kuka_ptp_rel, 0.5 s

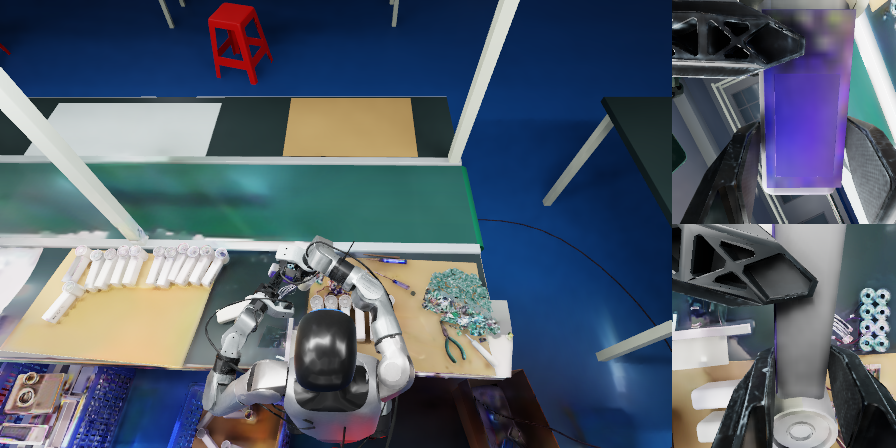R joints -104 -3 56 46 33 64 61, 304 120 158, -4 47 -88, 99 -12 -11, 27. L joints 6 48 17 -36 52 -20 -32, 301 165 167, 89 -38 -24, -7 41 -91, 43. Camera -150 -32 1132, 55 4 -84, 3 -100 -2

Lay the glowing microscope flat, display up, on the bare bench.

R: PTP_REL {A1 0.24, A2 -0.02, A3 -0.44, A4 -0.56, A5 0.19, A6 0.71, A7 -0.72}
R: GRIP(46.3)
L: PTP_REL {A1 0.05, A2 -0.02, A3 0.23, A4 0.23, A5 -0.07, A6 -0.30, A7 0.12}
L: GRIP(0.0)
